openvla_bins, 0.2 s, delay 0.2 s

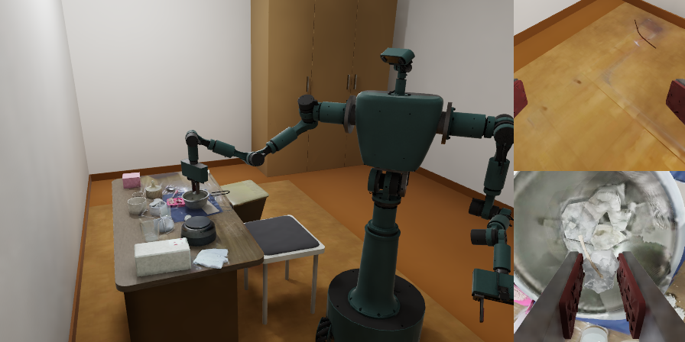R -294 96 1868, 1 92 38, 73 26 -63, 19. L 710 441 1128, -33 81 -49, -90 -12 41, 86. Base. Head -45 39. Camera 822, 0 -94 -34

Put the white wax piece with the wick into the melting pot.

128 128 128 128 128 128 44 128 128 128 128 128 128 255 128 128 128 128 128
